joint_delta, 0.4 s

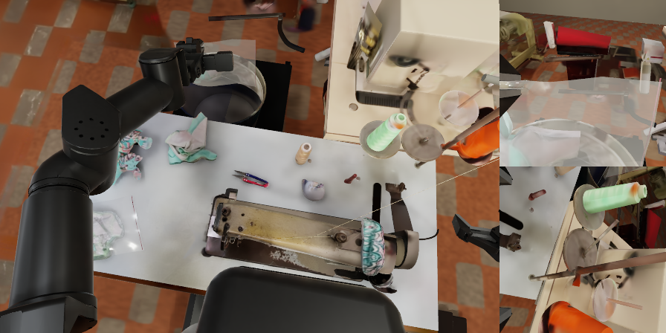R joints 23 -19 -41 -132 2 54 65, 353 -433 264, 74 32 -60, 38 -92 -2, 107. L joints -74 25 -110 -43 27 18 0, 737 297 182, 82 4 -57, -56 -15 -81, 9. Camera 158 43 944, 29 5 -95, 17 -99 0

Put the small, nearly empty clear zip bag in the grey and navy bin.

L500500500500500500500491
